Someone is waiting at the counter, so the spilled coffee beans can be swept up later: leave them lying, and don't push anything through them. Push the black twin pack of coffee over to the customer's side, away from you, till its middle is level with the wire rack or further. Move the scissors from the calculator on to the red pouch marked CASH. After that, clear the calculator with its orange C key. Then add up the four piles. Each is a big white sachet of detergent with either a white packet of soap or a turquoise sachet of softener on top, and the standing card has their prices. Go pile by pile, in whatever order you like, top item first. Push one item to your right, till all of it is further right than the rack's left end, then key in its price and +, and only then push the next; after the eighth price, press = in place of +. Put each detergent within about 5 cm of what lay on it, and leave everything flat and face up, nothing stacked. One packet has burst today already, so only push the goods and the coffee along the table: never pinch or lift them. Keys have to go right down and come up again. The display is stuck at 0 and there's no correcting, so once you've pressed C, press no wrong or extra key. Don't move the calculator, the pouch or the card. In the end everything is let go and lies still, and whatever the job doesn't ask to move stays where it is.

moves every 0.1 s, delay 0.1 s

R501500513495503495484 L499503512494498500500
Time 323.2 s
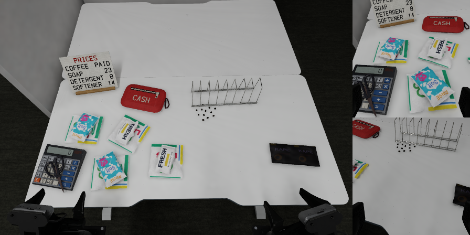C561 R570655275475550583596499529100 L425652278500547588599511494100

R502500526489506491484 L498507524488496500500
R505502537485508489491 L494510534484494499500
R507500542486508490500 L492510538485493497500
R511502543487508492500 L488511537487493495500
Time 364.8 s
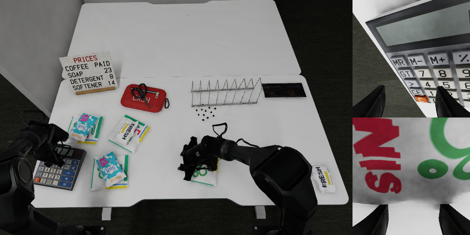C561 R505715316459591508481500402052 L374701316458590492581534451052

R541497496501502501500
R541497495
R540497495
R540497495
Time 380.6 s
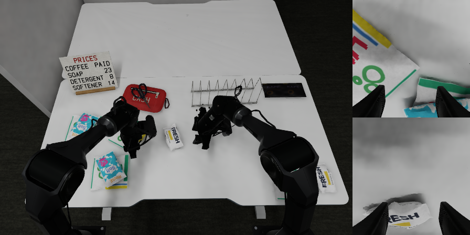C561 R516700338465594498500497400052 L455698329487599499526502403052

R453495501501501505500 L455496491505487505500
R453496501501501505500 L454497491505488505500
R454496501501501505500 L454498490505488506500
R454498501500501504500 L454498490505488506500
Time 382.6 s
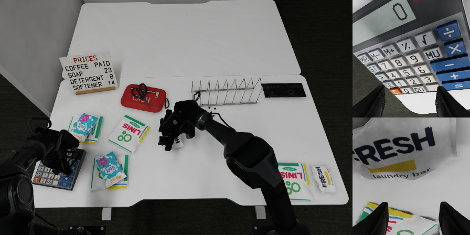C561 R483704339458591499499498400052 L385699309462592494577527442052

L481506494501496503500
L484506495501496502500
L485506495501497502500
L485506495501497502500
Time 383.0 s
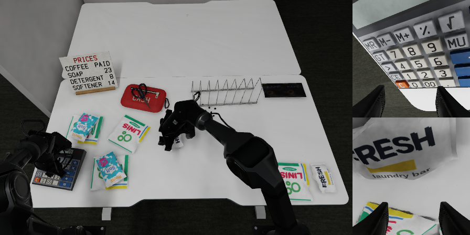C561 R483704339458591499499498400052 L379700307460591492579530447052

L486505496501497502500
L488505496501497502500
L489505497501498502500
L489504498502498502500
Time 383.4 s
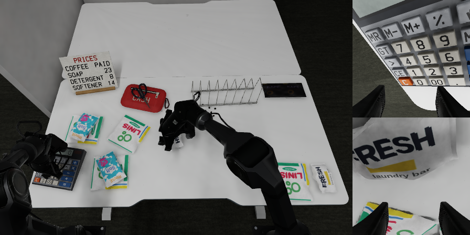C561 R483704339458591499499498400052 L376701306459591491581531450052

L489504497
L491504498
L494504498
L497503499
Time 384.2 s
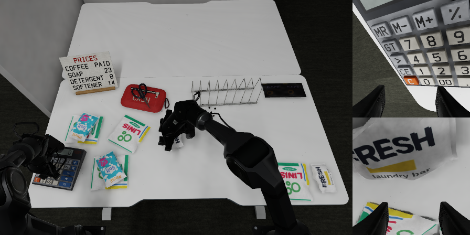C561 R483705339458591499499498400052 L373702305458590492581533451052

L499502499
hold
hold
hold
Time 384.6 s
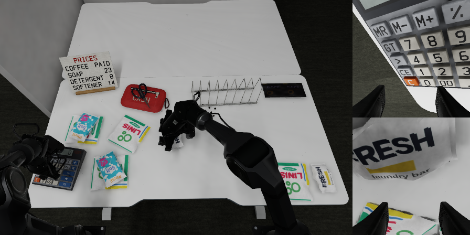C561 R483705339458591499499498400052 L372702305458590492581533451052

hold
R493501508500497498500
R486501515500494496500
R489514513500494496500
R497528505499496496500
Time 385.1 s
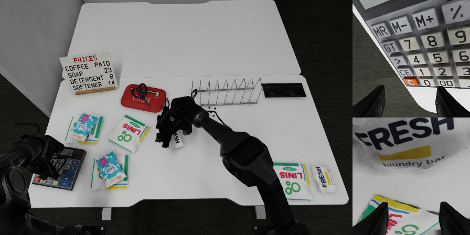C561 R480704343458591499502500400052 L372702305458590492581533451052

R502534500499498497500
R502532500
R507523501
R511516501
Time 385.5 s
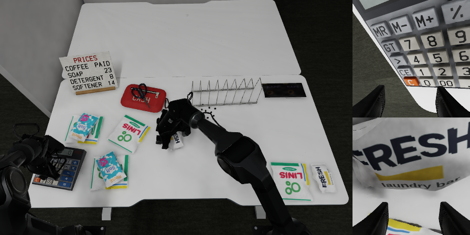C561 R480712343461592497503498400052 L372702305458590492581533451052

R517511503500502500500
R521505506500505500500
R529503508500510500500
R535503508501513499500
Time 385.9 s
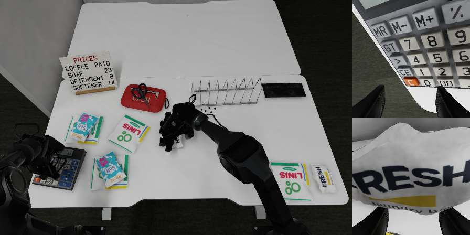C561 R484714342461592497501498400052 L372702305458590492581533451052

R541504505501515499500
R544504504500515499500
R546504501500512498500
R546504499500509498500
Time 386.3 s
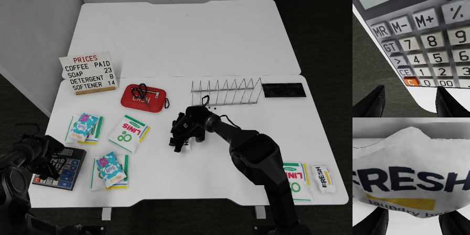C561 R496714342462592504487499401052 L372702305458590492581533451052

R546504497500503496500
R546504495499499495500
R546503494499495494500
R547503493500493494500
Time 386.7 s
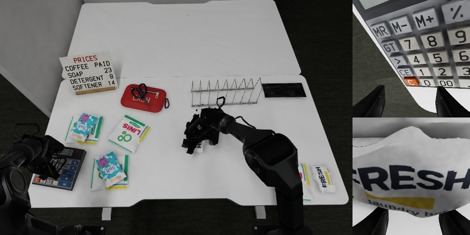C561 R510714340465594505481498402052 L372702305458590492581533451052

R548503494500490495500
R548503493500489495500
R548502494500490497500
R547502494499491497500
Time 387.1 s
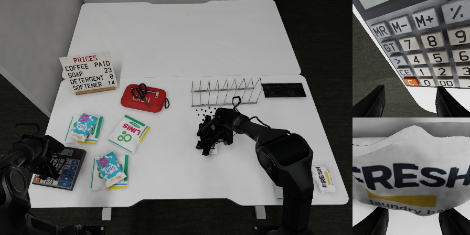C561 R524715338468595503488499401052 L372702305458590492581533451052

R547502495499492498500
R547502496499493499500
R547502496499494499500
R547502496499495500500
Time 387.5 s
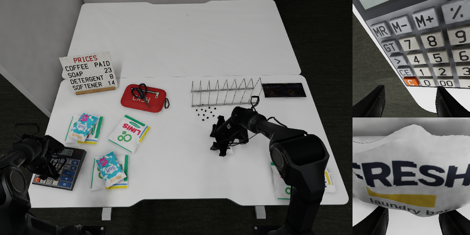C561 R538715337470595501495499400052 L372702305458590492581533451052

R545501497499496500500
R545501497499495500500
R545502497499495500500
R545501497499495500500
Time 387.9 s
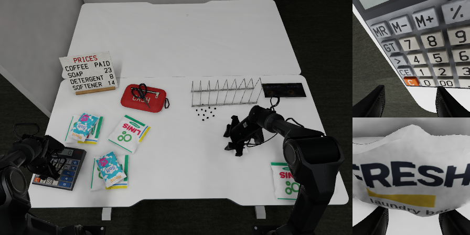C561 R552715337469595500497500400052 L372702305458590492581533451052

R546501497499495500500
R546501497499495500500
R546501498499496499500
R546500500499496499500
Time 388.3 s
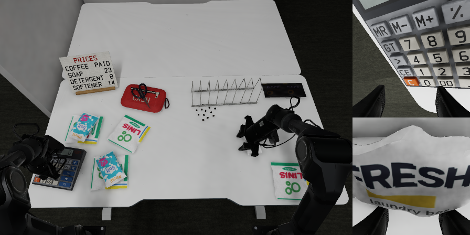C561 R566715336468595499500499400052 L372702305458590492581533451052

R546501502499496499500
R547502502499496499500
R547503501499497499500
R547504500499497499500
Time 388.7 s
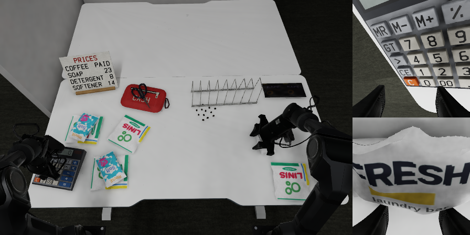C561 R580714337469595500501500400052 L372702305458590492581533451052

R547504500499497498500
R547504500499498497500
R547504500499498496500
R547503500498498495500
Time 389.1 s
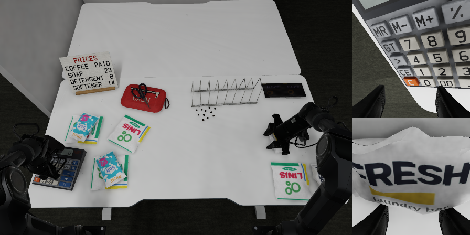C561 R594714338470596500501501400052 L372702305458590492581533451052

R548504500498499494500
R548504500498499493500
R548504499499499493500
R548504499499499493500
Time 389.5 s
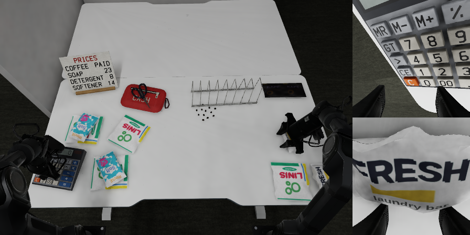C561 R608714339476597500500500400052 L372702305458590492581533451052

R546504498498500493500
R544503498498500493500
R537503498498500494500
R530503497498500495500
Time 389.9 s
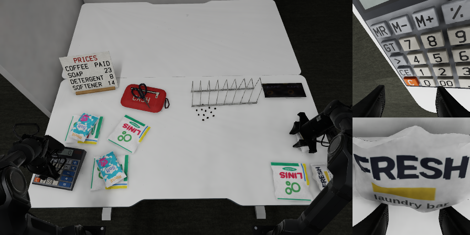C561 R621714339484599501499501400052 L372702305458590492581533451052

R523504497498500496500
R519504497498500497500
R511502497
R504500497
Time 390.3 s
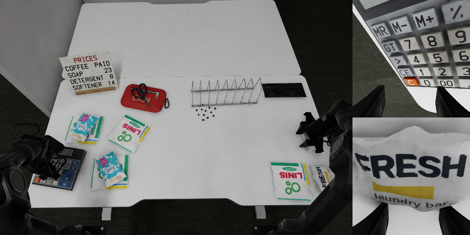C561 R627714339487599501499501400052 L372702305458590492581533451052

R495490497
R488479496
R485468496
R484463496
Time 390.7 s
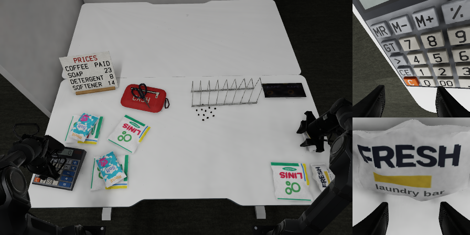C561 R626710339488599501498500400052 L372702305458590492581533451052

R490475496
R496488496
R501497497
R502499497
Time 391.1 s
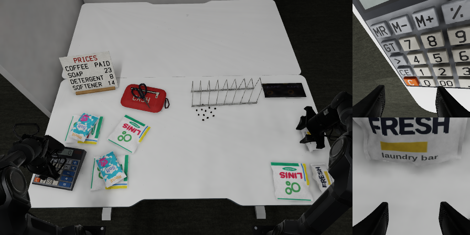C561 R622703339487599500498500400052 L372702305458590492581533451052

R503499498
R502499498
R502499499
hold
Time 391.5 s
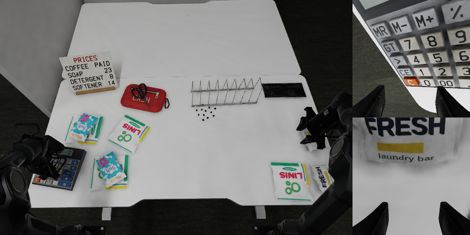C561 R622703338488599499499499400052 L372702305458590492581533451052

hold
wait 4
R487500500500500501500 L499507500
R474499500500500502500 L499515501
R462499499500500503500 L499519501
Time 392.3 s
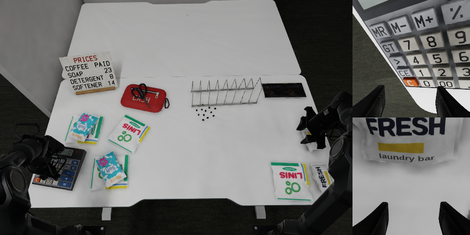C561 R621702338488599499499498400052 L372703305458590492581533451052

R456500500500500504500 L499520501
R455501500501501505500 L500517501
R455501500501501505500 L502515501
R455501500501502505500 L502509501
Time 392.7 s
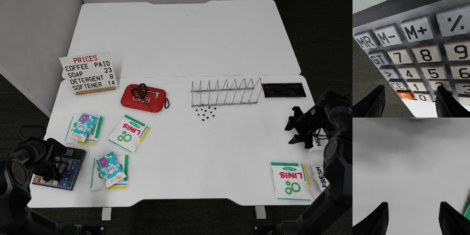C561 R608701338485599497501497400052 L372708305457590492581534452052

R455501500501502504500 L504507501
R455501500501502504500 L503493501
R455501500501501504500 L502479501
R456501500501501505500 L515481500
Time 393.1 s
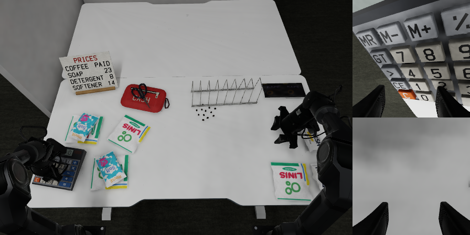C561 R594701338481598497500498400052 L372708305457590492580534451052

R455501500501502505500 L526484499
R455501499500502505500 L522496499
R455501499500502505500 L514504498
R455501499500502505500 L506510498
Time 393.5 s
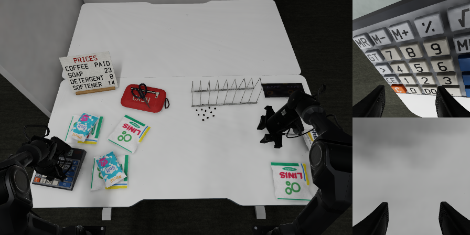C561 R580700339477597498501498400052 L377705305458590493580533450052

R455501498500502505500 L502515500
R455501498500502505500 L502516501
R456501498500502505500 L503515503
R456501499500502504500 L503509503
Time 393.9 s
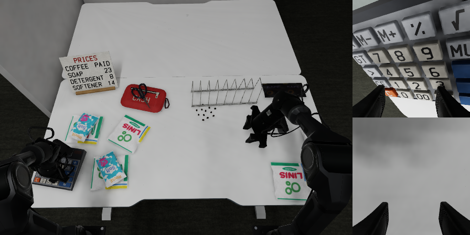C561 R566700339473596498501498400052 L378709303457590491581534452052

R456501498500502504500 L504507502
R470501498500502503500 L504493502
R484502499500502503500 L503479502
R494502500 L512481500
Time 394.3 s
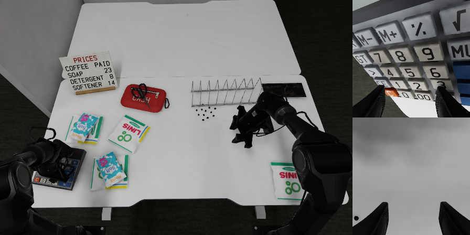C561 R554700339471596498501498400052 L378708304457590492581534452052

R498503500 L520484500
R499503500 L526491498
R499503500 L529495496
R499503499 L520501495
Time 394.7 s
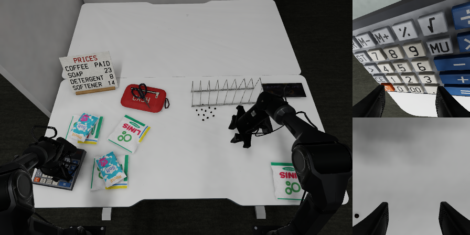C561 R553699339470595498501498400052 L384705304458590493580533450052

R500502499 L511505496
L504510498
L502515500
L502517501
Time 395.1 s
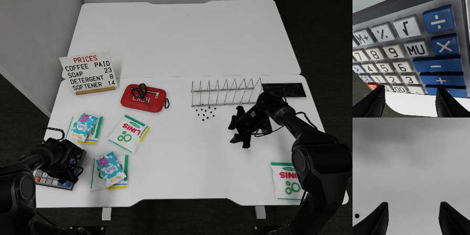C561 R553700339469595498500498400052 L387707302458590491581533452052

L503515502
L503509502
L504507502
L503493501
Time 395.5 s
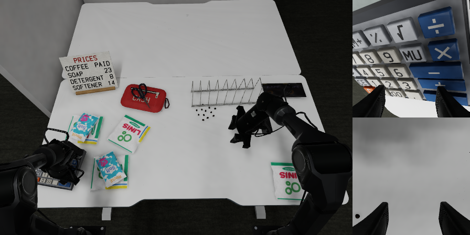C561 R553700339469595498500498400052 L387709302456589492580535452052

L502479501
L502474501
L501472502
L507480511499506499500
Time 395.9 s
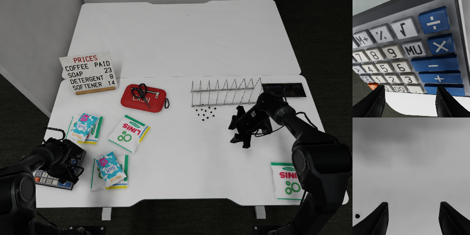C561 R553700339469595498499498400052 L388705303458590493580533450052

L513486521497513498500
L518489529496519498500
L521491531496522497500
L522494530495522497500
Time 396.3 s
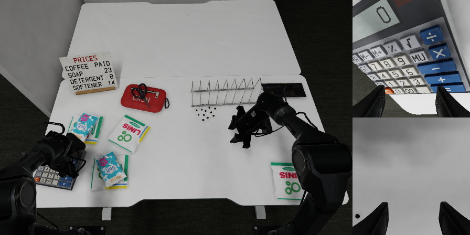C561 R553700339469595498499498400052 L391700309458591497573531439052

L522495529494522497500
L523496530494523497500
L523496530494523497500
L523497530494523497500
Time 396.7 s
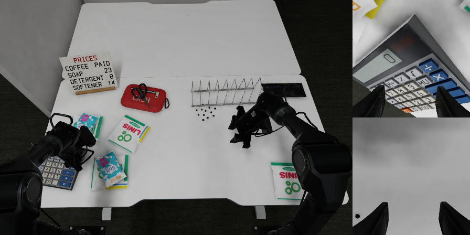C561 R553700339469595498499498400052 L398699319461592502556526421052

L522497530494523498500
L523498530494523497500
L523498529494523497500
L523499529494523497500
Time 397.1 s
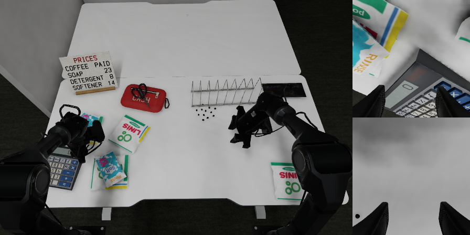C561 R553700339469595498499498400052 L405699329464593507534520408052

L524499529494523497500
L524500529494523497500
L524501529494523497500
L524502529494523497500
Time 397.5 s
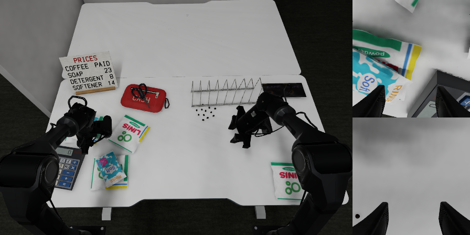C561 R553700339469595498499498400052 L412700339469594510510513401052

L524502529494524497500
L524503528494524497500
L524503528494524497500
L523503526494522497500
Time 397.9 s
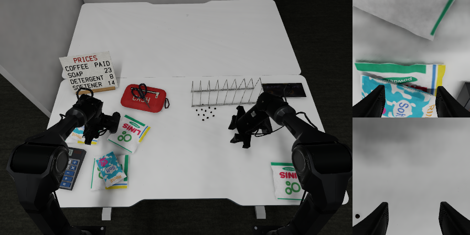C561 R553700339469595498499498400051 L418702348474596512484508402052

L521503523495519497500
L519502518495516497500
L514500510497511498500
L512499508497509498500
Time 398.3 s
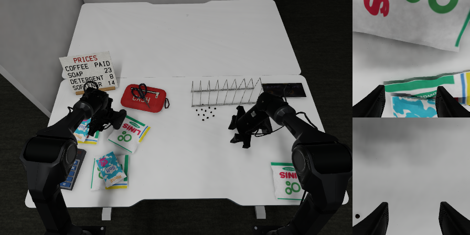C561 R553700339469595498499498400051 L424704356478597512465504407052

L511499508497508499500
L511499508498507499500
L511499507498507498500
L511499506498507498500
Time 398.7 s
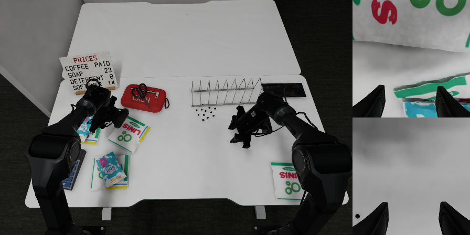C561 R553700339469595498499498400051 L426704359480597512457502410052

L511499507498507498500
L510498507498507498500
L509498504498505499500
L507497501498503499500
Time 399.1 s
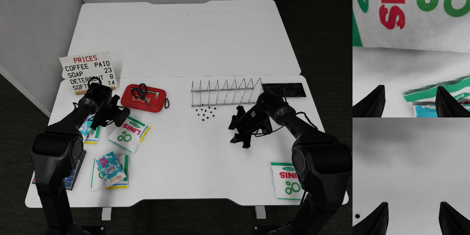C561 R553700339469595498499498400051 L427705361482598512452501413052

L506497500
L506497499
L506497499
L505497499
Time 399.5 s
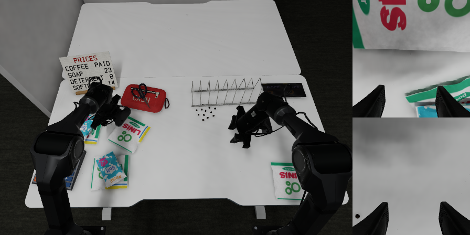C561 R553700339469595498499498400051 L428705361482598511450501413052

L504497500
L503498500
L502499500
hold
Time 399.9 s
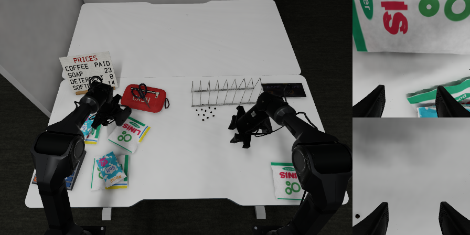C561 R553700339469595498499498400051 L429705361483598510450500413052

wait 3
L499508498500499500500
L499515497500498500500
L499520496
L499521496501497500500
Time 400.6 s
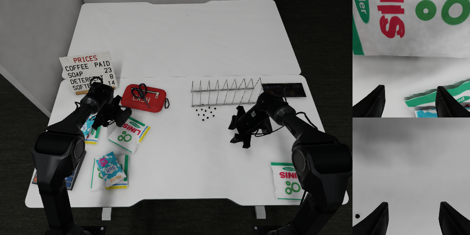C561 R553700339469595498499498400051 L429706360483598509450499413052

L499514499
L499512500
L499511501
L499512501
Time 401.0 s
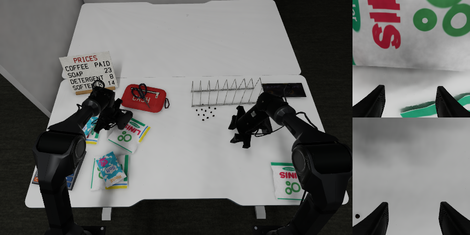C561 R553700339469595498499498400051 L429710359483598509453500412052

L498512501
L498512501
L498513500
L498510500
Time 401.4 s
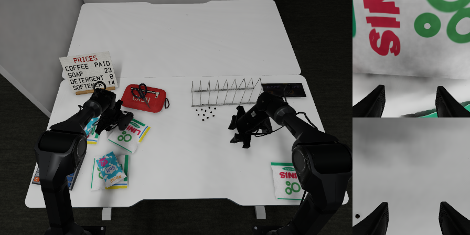C561 R553700339469595498499498400051 L429713359483598509453500412052

L498507500
L498504501
L498503501
L498504501
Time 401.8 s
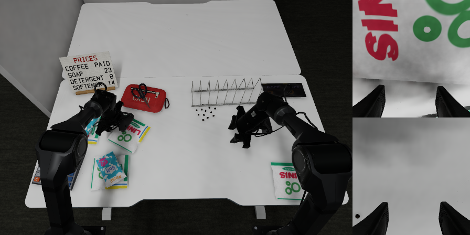C561 R553700339469595498499498400051 L429714359483598509453500412052

L498503500
L499502500
hold
hold
